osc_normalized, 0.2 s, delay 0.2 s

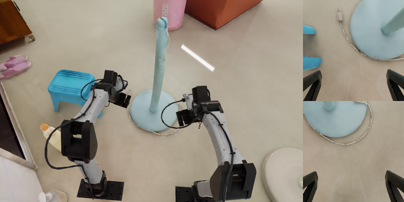R 324 -167 304, 35 14 -93, 34 -94 -1, 97. L 427 194 266, 42 -11 -90, -29 -96 -2, 98. Camera -101 -10 1056, 56 3 -83, 7 -100 1

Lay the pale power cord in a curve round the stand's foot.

[0.000, 0.000, 0.000, 0.000, 0.000, 0.000, -0.99, -0.003, 0.001, 0.005, 0.004, -0.001, -0.001, -1.00]
